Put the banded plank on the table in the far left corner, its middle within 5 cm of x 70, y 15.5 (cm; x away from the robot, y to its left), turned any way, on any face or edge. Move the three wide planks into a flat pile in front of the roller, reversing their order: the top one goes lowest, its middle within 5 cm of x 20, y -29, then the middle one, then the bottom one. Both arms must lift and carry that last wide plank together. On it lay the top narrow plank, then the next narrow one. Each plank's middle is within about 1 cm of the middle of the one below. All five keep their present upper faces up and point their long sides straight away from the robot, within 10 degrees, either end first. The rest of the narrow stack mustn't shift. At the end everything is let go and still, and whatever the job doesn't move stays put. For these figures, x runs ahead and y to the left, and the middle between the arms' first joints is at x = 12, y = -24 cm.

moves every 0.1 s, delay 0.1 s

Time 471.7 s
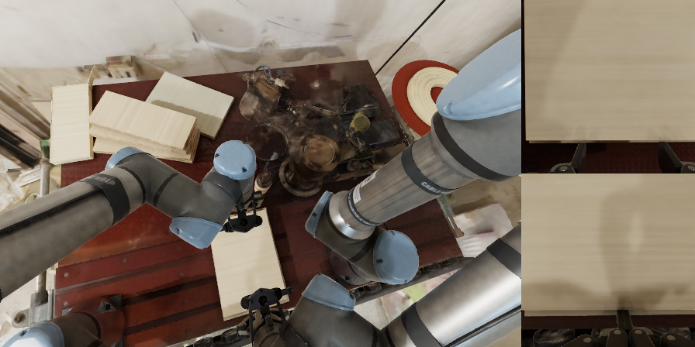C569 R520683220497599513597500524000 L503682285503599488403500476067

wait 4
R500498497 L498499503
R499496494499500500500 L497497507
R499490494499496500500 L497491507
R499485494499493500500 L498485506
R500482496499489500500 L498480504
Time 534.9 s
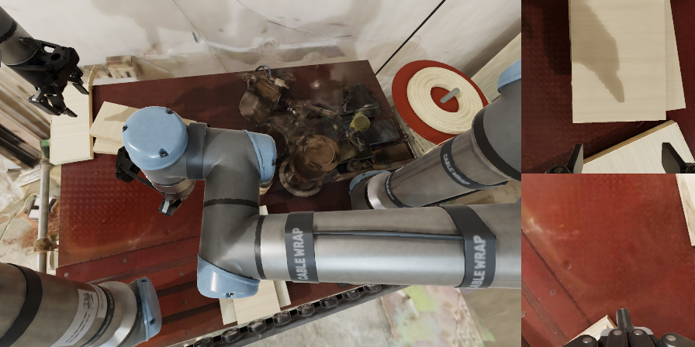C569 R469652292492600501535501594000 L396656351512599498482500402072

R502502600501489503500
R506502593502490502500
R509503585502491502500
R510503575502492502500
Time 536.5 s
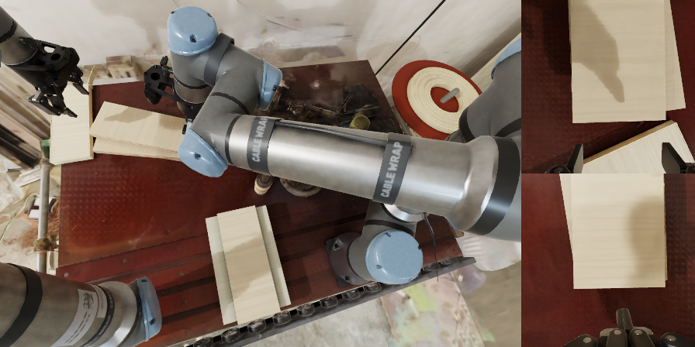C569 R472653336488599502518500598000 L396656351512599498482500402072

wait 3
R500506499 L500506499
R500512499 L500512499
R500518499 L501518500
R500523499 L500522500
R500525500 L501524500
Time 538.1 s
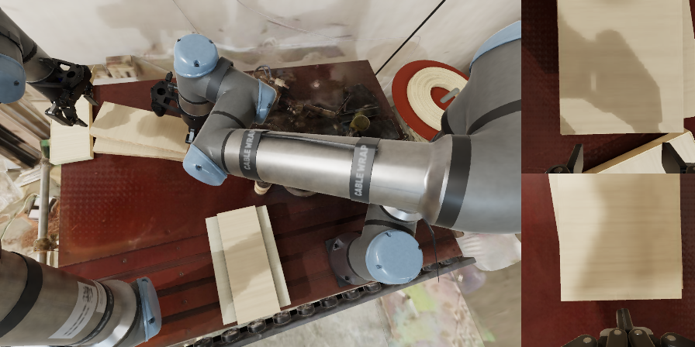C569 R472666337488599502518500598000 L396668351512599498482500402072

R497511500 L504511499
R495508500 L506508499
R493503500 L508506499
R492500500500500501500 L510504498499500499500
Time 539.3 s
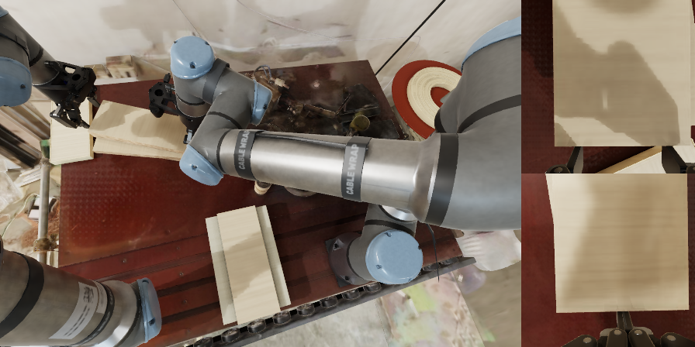C569 R471667337489599502518500598000 L397669350512599497482500402072

R495487500 L505492499
R495491500 L505496499
R495493500 L505498499
R495494500 L505499499
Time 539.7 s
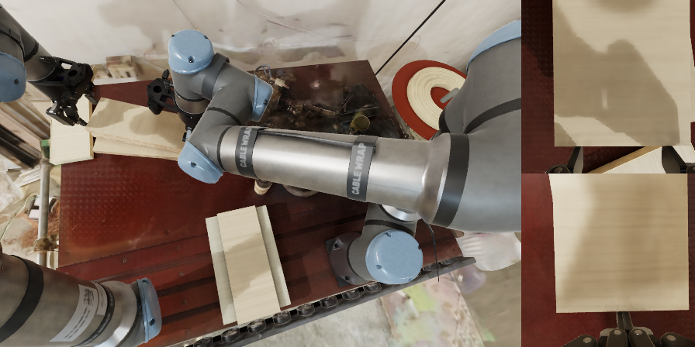C569 R471664337489599502518500598000 L397666350512599498482500402072

R495495500 L505499499
R495495500 L505500499
R495495500 L505500499
R495495500 L505500499
R495495500 L505500499
R495495500 L505500499
R495495500 L505500499
R495495500 L505500499
R495495500 L505500499
R499495494 L509500497500502499500
R502495489500502502500 L513500495500503499500
R505496484500503502500 L517500493500505499500
R508497481500504502500 L521501491500505499500
R509497480501505502500 L522501491500506499500
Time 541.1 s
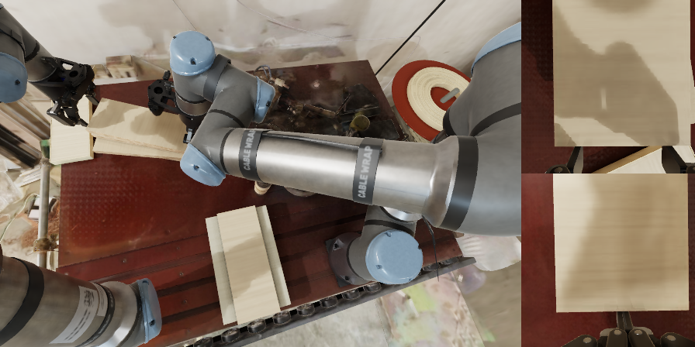C569 R472664335489599502520500598000 L399666349512599497481500402072

R509496480501505502500 L522501491499506499500
R509496479501505502500 L522501490499506499500
R508496480501505502500 L521501490499505499500
R508496480501505502500 L522501490499505499500
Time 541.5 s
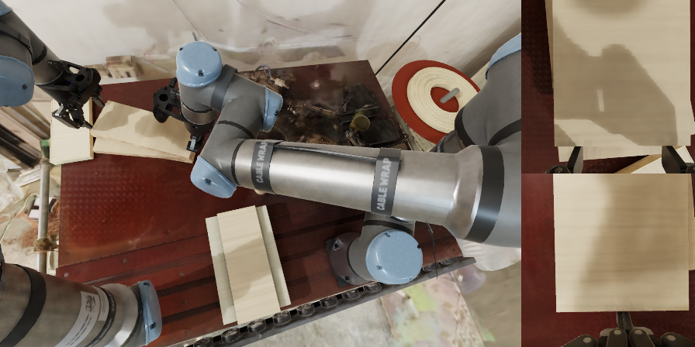C569 R475664330489599503524500597000 L403666348512599497477500403072

R508497480500505502500 L522501490499506499500
R508497480500505502500 L522501490500506499500
R508497479500505502500 L523501490500506499500
R509496479500505502500 L523501490500506499500
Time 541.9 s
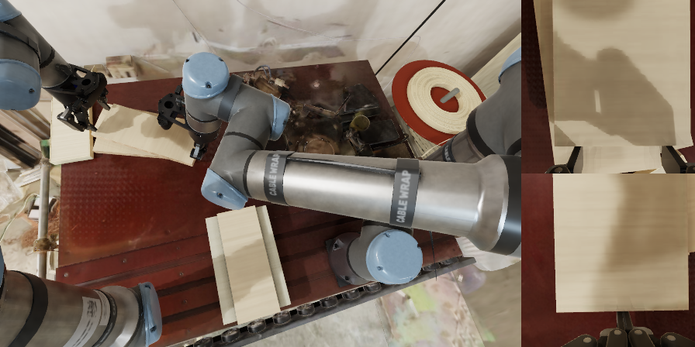C569 R478664325489599503528500596000 L406666346511599496473500404072

R509496479501505501500 L523501490499506499500
R508496480501505501500 L523501490499506499500
R508497480501505501500 L523501490499506499500
R508497480501505502500 L523501490499506499500
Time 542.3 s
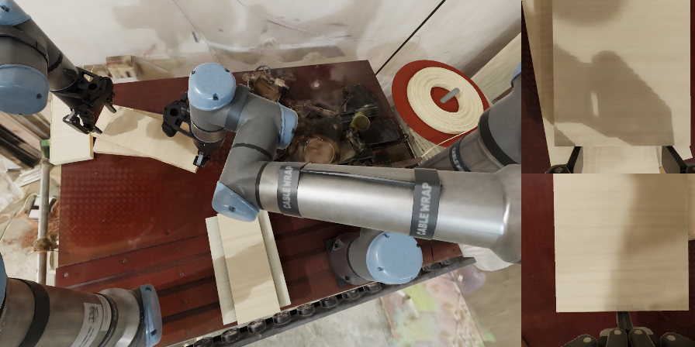C569 R481664320489599504532500595000 L410666344511599496468500405072

R509497479500505502500 L523501489499506499500
R509497479500506502500 L523501489500506499500
R508497479500506502500 L523501489500506499500
R508497479501506502500 L523501489500506499500
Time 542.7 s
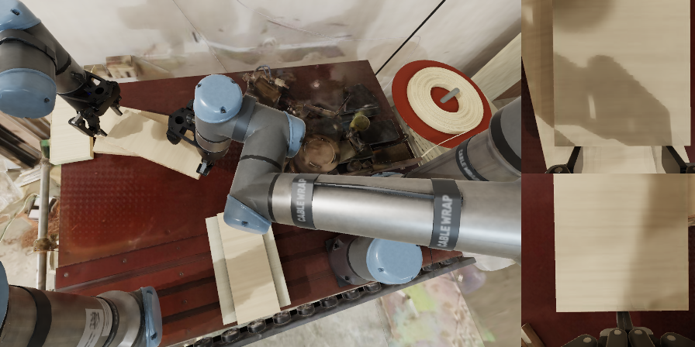C569 R484664315489599504536500593000 L414666342511599495464499407072

R508497480501505501500 L523501489499506499500
R508497480501505501500 L523501489499506499500
R508497480501505501500 L523501489499506499500
R508497479500506501500 L524502489499506499500
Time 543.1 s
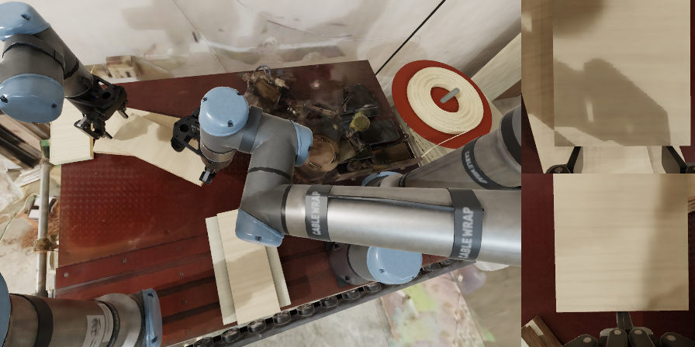C569 R487664310489599505541500591000 L418666340511599495460500408072

R509498479500506502500 L524502488499506499500
R509498479500506502500 L525502488499506499500
R509498479500506502500 L525501488499506499500
R508498479501506502500 L524501488500506499500
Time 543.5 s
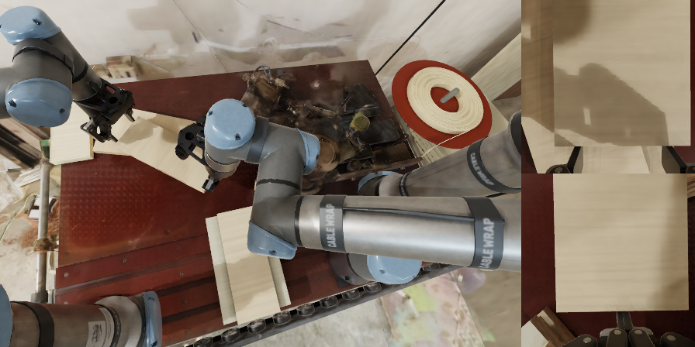C569 R489664305489599505545500589000 L423666338511599494456499410072

R508497479501506501500 L524501488500506499500
R507497479501506501500 L524501488500507499500
R508497479501506501500 L524501488499507499500
R508498479500506501500 L525501488499507499500
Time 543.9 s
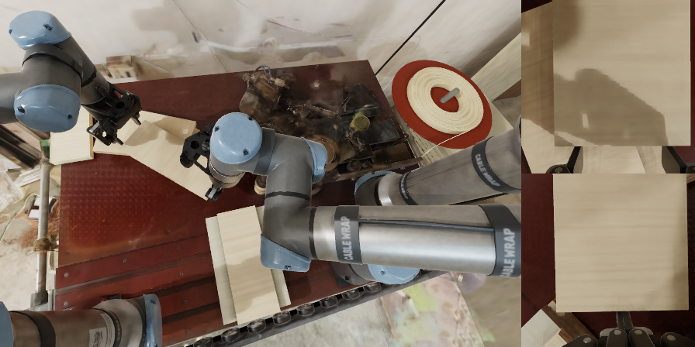C569 R492664300489599506549500587000 L427666336510599494451500413072

R508498479500506501500 L525501487499506499500
R509498479500506501500 L525501487499506499500
R508498480501506501500 L524501487499506499500
R508498479501506501500 L524501487499506499500
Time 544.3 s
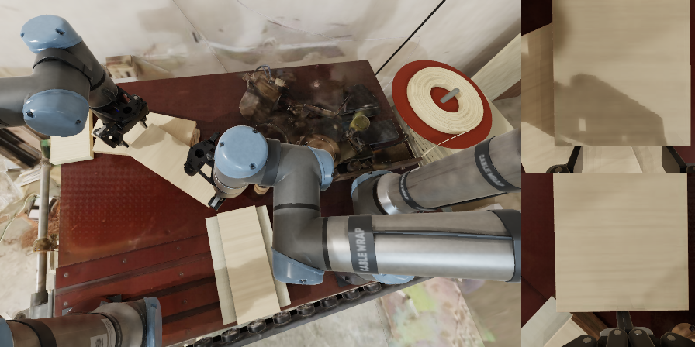C569 R495664294490599506554500584000 L432666334510599493447499415072

R508499479501506501500 L525501486499506499500
R508499479501506501500 L525502486499506499500
R508499479500506501500 L525502486499507499500
R508498479500506501500 L525502486499507499500
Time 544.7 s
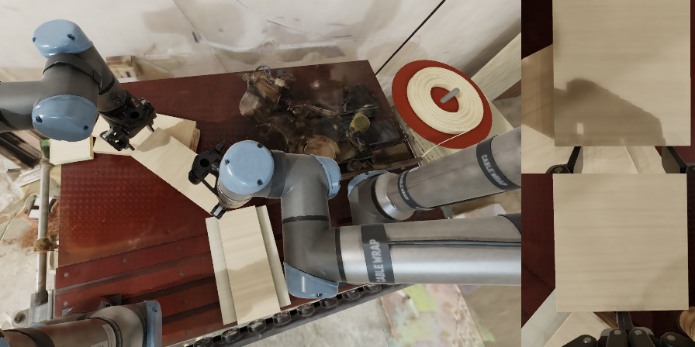C569 R497664289490599507558500582000 L436667331510599492443499418072

R508498479500506501500 L525501487499507499500
R508498479501506501500 L525501486500506499500
R508499479501506501500 L525501486500506499500
R508499479501506501500 L525501485500506499500
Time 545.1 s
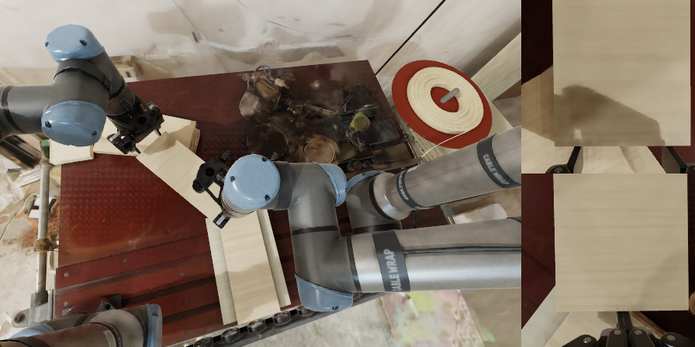C569 R499664283491599507562500579000 L441667329509599492439499421072

R508499479501506501500 L525501485499506499500
R507499479501506501500 L525501485499507499500
R507499480501506501500 L524501486499507499500
R507499480501506501500 L524501485499507499500
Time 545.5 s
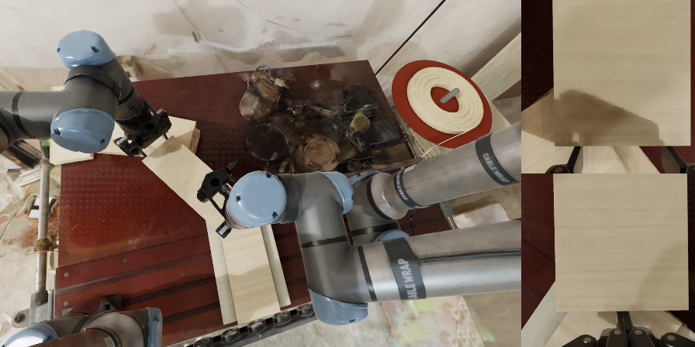C569 R502664278491599508566500576000 L445667327509599492435500424072

R507499480501506501500 L524502485499507499500
R507499480501506501500 L525502484499506499500
R508500479501507501500 L525502484499506499500
R508500479501507501500 L525502484499507499500
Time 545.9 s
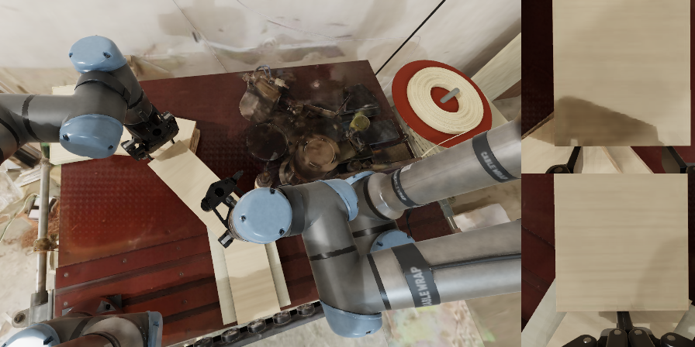C569 R504664272492599508569500572000 L450667324509599491431500428072

R507500480500507501500 L525501484499507499500
R507500480500506501500 L525501484499507499500
R507500480500506501500 L525501484499507499500
R507500479501506501500 L525501483499507499500
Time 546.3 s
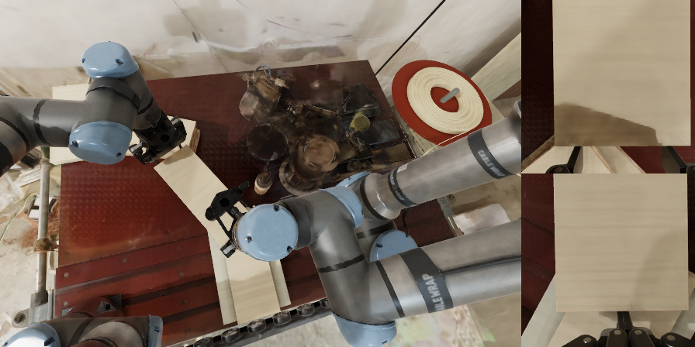C569 R506664267492599509573500568000 L455667321508599491427500432072

R508500479501507501500 L525501482499507499500
R508500479501507501500 L525501482499507499500
R507500480501507501500 L524501483499506500500
R507500480501507500500 L524502483499506500500
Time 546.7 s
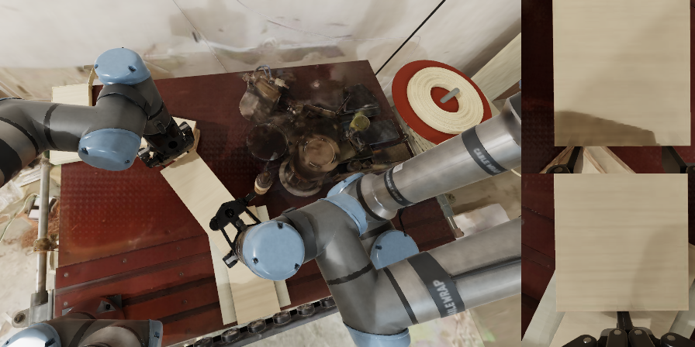C569 R508665261492599509577500564000 L460667318508599490423500436072

R507500481501506500500 L524502483499506500500
R507500480501506500500 L524502482499507500500
R507500480501506501500 L524502482499507499500
R506501480501507501500 L525501482499507499500
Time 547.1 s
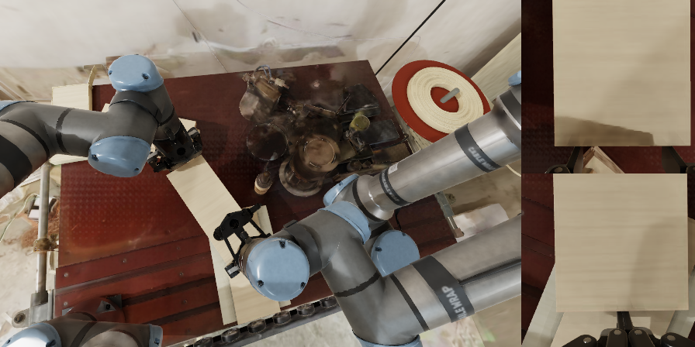C569 R510665256493599509580500560000 L465667315507599490420499440072

R506501481501507501500 L524501482499507499500
R506501481501507500500 L524501482499507499500
R506501481501507500500 L524501482499507499500
R506501481501506500500 L524502482499507499500
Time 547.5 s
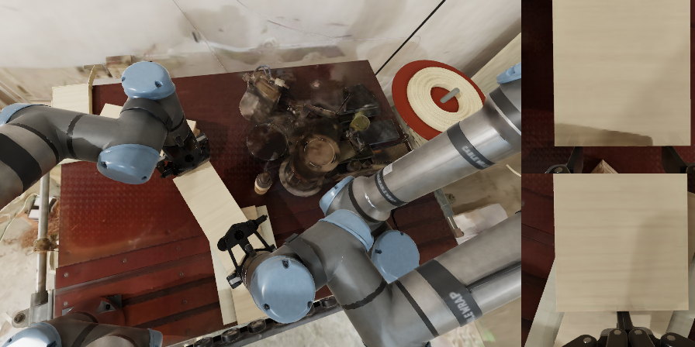C569 R512665250493599510583500556000 L470667312506599490417499444072

R506501481501506500500 L524502481499507499500
R506501481501506501500 L524502481499507499500
R506501481501506501500 L523502481499506500500
R506501481501506501500 L523502480499506500500
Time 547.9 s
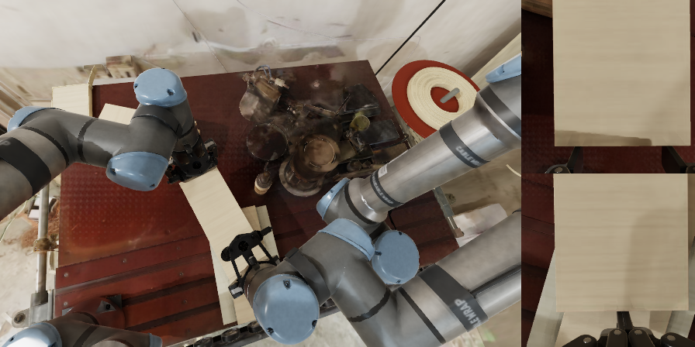C569 R513665245494599510586500551000 L475668309506599489414500449072

R506501482501507500500 L523502480499506500500
R506501482501507500500 L523502480499506500500
R505501482501507500500 L523502480499507499500
R505501481501507500500 L523502479499507499500
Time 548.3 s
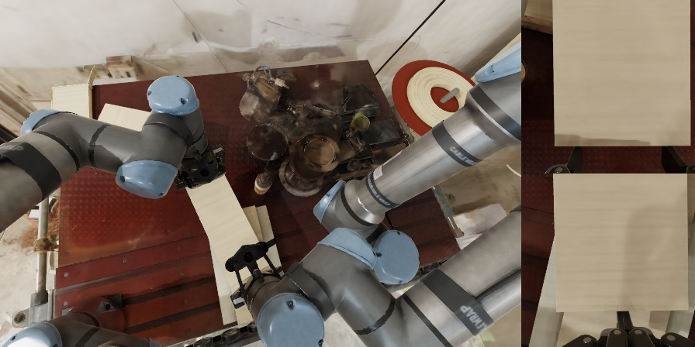C569 R515665240494599511588500547000 L480668306505599489412500453072

R505501482501506500500 L522502480499507499500
R505501482501506500500 L522502479499507499500
R505502482501506500500 L522502479499506500500
R505502482501506500500 L522502479498506500500
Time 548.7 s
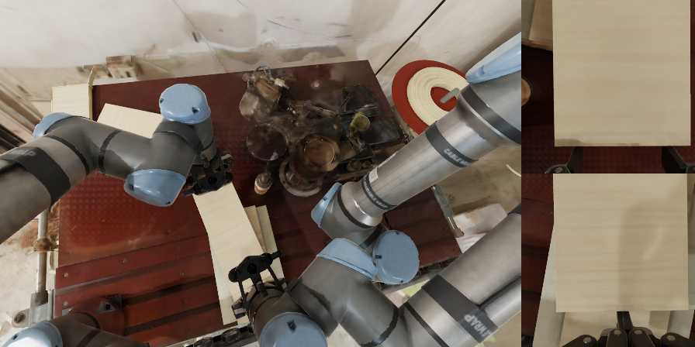C569 R516665235495599511591500542000 L484668302505599489409500458072

R505502482501506500500 L522502479498507500500
R505502482501506500500 L522502478498507500500
R505502483501506500500 L521502479498506500500
R505503483501506500500 L521503479499506500500
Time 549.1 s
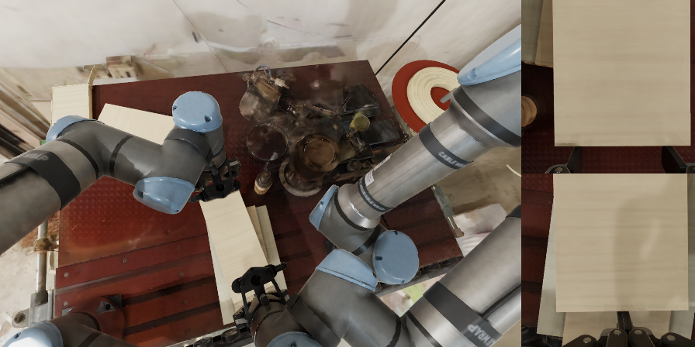C569 R517666230495599511593500537000 L489668299504599489407500462072

R505503483501506500500 L521503479499506500500
R505503483502506500500 L521503478499506500500
R504503483502506500500 L521504478499506500500
R504503484501506500500 L520504479499506500500
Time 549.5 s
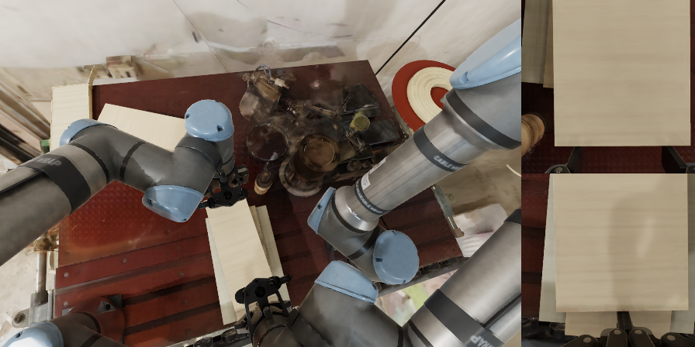C569 R518666225496599511594500533000 L494668295504599488406500467072

R504503485501506500500 L519504479499506500500
R503503489501505500500 L516504482498505499500
R503503490501504500500 L514504483498505499500
R503504491501504500500 L513504484498504500500
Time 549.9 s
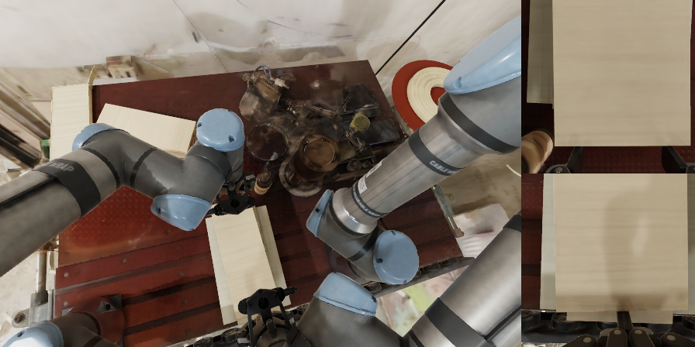C569 R519667220497599512596500528000 L498669292503599489404500471072

R503504492501504500500 L513504484498504500500
R502504493501503500500 L512505485499504500500
R502504494501503500500 L511504486499503500500
R502504495502503500500 L510504487499503500500
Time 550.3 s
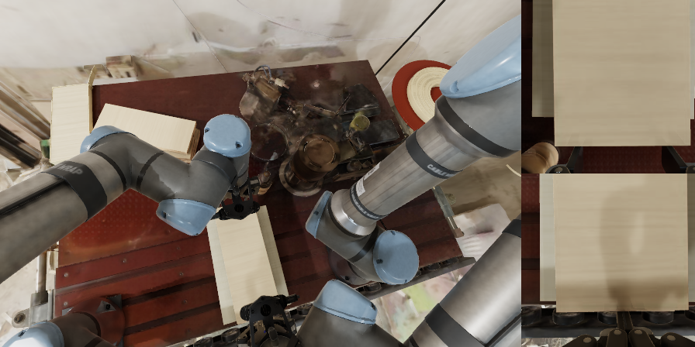C569 R520667218497599512597500526000 L500670290503599488403500474072

R501505497 L507506488
R501507499 L505507490
R501508501 L503509491
R500507503 L502508493
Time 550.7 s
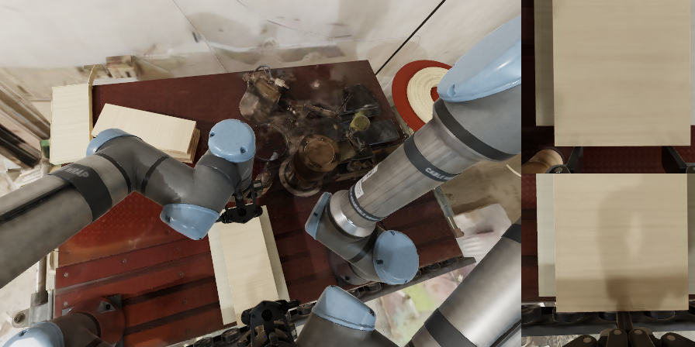C569 R520668216497599512597500524000 L502670288503599488403500476072

R501507504 L502508494
R501507505 L502507494
R501507505 L502507494
R500506505 L501506494
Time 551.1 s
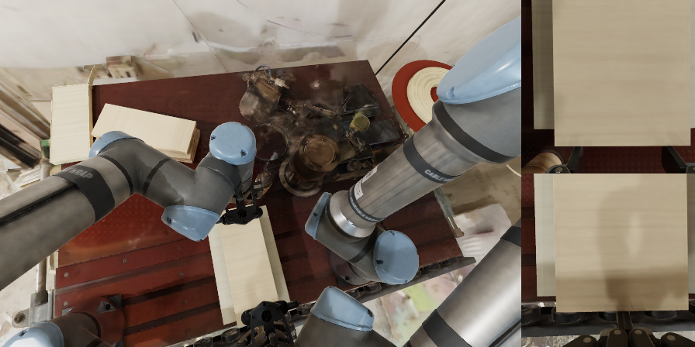C569 R520669215497599512597500523000 L502672288503599488403500476072

R500505505 L501505494
R500505505 L501505494
R500504504 L501504496
R501503503 L501503497
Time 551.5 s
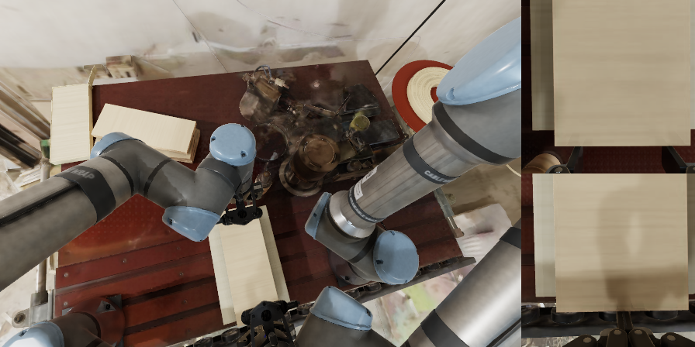C569 R520670215497599512597500523000 L502673288503599488403500476072

R501502503 L501502498
R501501502500500500500 L501501499
R501501501 L501501500
R501501500 L500500501
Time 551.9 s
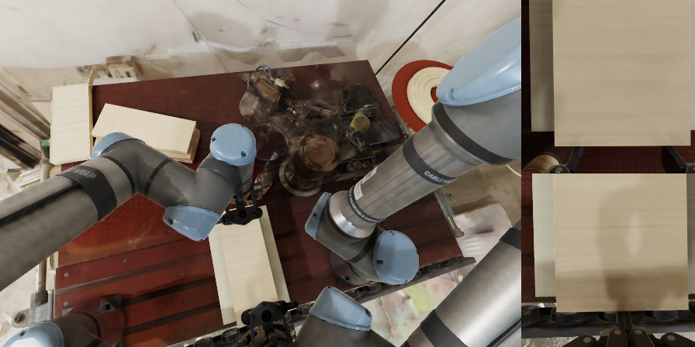C569 R520670215497599512597500523000 L502673288502599488403499476072

hold
R501500498 L500500502
R501500498 L500499503501500500500
R501500497 L500499504
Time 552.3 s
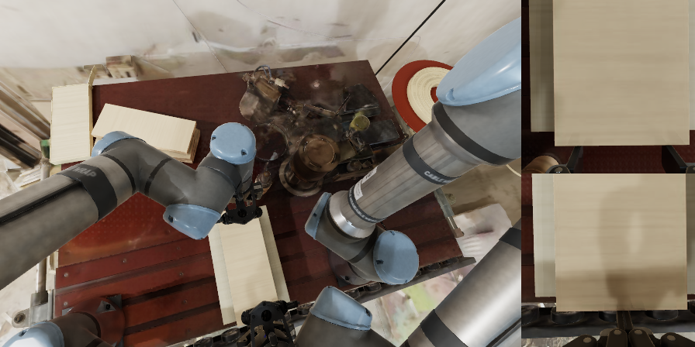C569 R520670215497599512597500523000 L502673288502599487403499476072

R501500497 L500499504
R501500498 L500499504
L500499503
L500500502
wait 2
R501499498500500500540 L500499503500500500516
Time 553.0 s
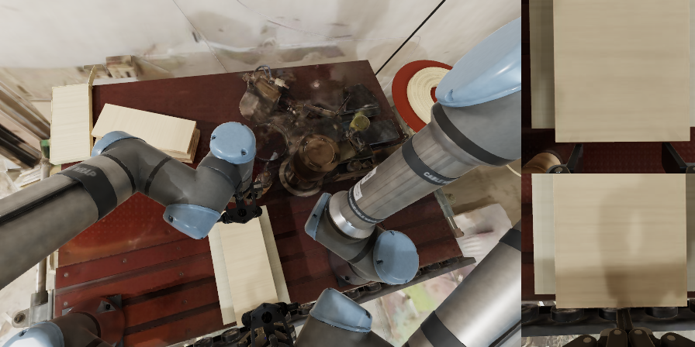C569 R520670215497599512597500523000 L502673289502599488403500476072

R501498497500500500540 L499498504500500500516
R501492497500500500540 L499492504500500500516
R500486498500500500540 L499486502500500500516
R500481498500500500540 L499481501
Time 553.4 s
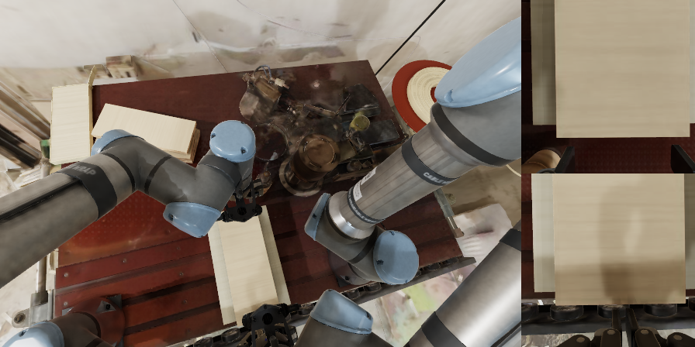C569 R521670214497599512597500523016 L502672289502599488403500476086

R500478499500500500540 L500478501
R500477499500500500540 L500476501
R500476499500500500540 L500476501
R500476499500500500540 L500475501
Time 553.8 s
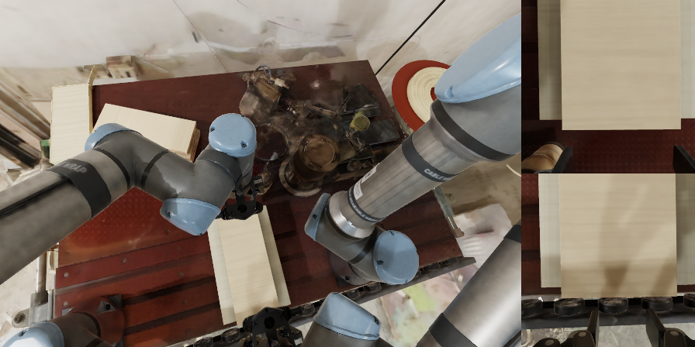C569 R521665214497599512597500523050 L502668290502599488403500476088

R500475499500500500532 L500475500
R500475499500500500517 L500475500
R500475499499500500508 L499475500
R500475499499500500506 L499475501
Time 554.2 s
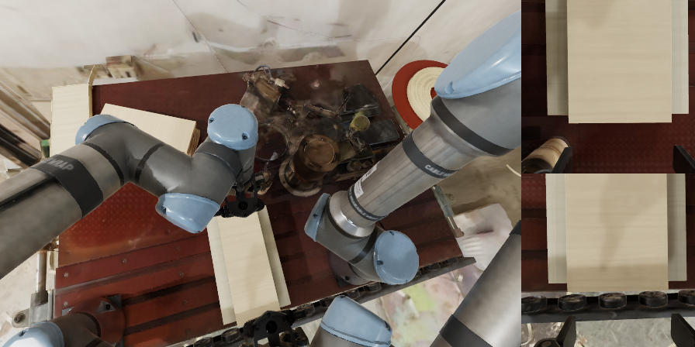C569 R521659213497599512597500523083 L502662290502599488403500476088

R500475499 L499475501
R500481500 L500481501
R500487500 L500486500
R500493500 L500492500
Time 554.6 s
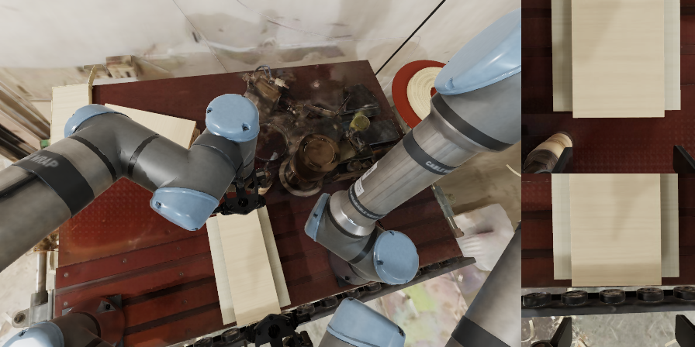C569 R521654213497599512597500524087 L502656290502599488403500476088

R500496500 L500495500
R500498500 L500497500
hold
hold
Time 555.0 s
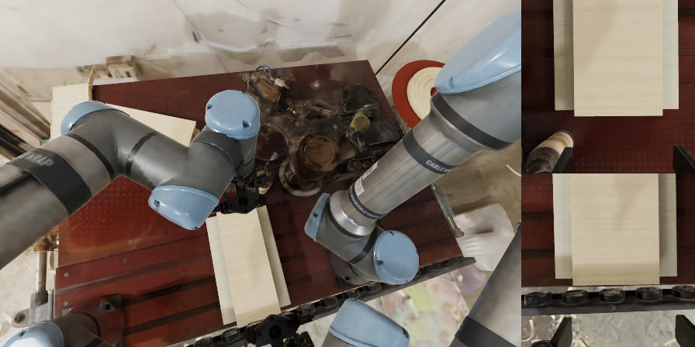C569 R521653213497599512597500523087 L502655290502599488403500476088

hold
hold
hold
hold
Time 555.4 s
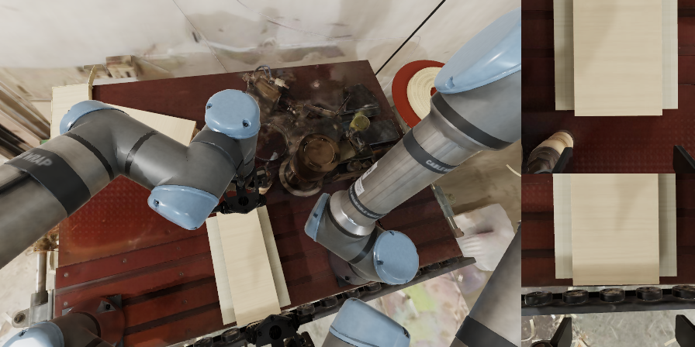C569 R521652213497599512597500523087 L502655290502599488403500476088

hold
hold
hold
hold
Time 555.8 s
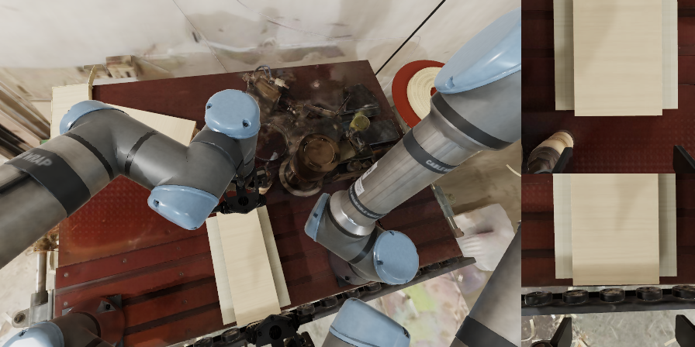C569 R521652213497599511597500523087 L502655290502599488403500476088

hold
hold
hold
hold
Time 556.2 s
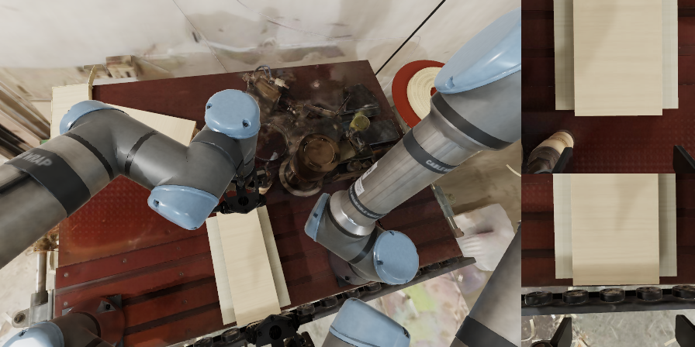C569 R521652213497599511597500523087 L502655290503599488403500476088

done
